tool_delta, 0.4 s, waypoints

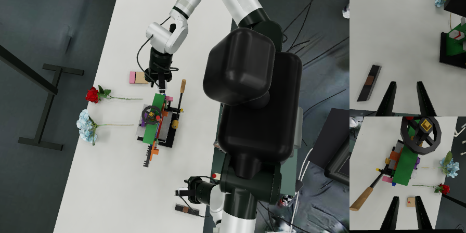R -77 969 371, -17 91 -39, -97 -22 -9, 30. L 65 1123 -82, -56 82 12, 1 -14 99, 40. Camera 1250, 0 97 22, 100 0 0

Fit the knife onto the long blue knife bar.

R500499500500500500501 L463425505531508545499
